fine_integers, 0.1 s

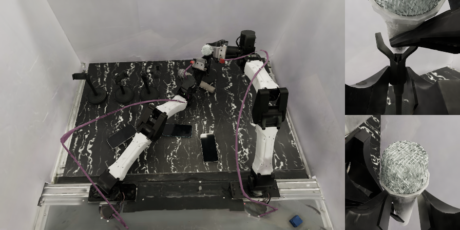R 599 -141 257, 35 92 -16, 55 -7 83, 38. L 609 -144 188, 79 -43 43, -49 -87 1, 24. Camera -176 27 962, 51 1 -86, -2 -100 -2
59880,-14095,25699,-10293,-20489,-19504,3775,60872,-14422,18807,14375,-3565,22664,2437

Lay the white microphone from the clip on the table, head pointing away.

58996,-13640,26118,-10236,-20472,-19490,0,60851,-14262,18676,14317,-3485,22791,0
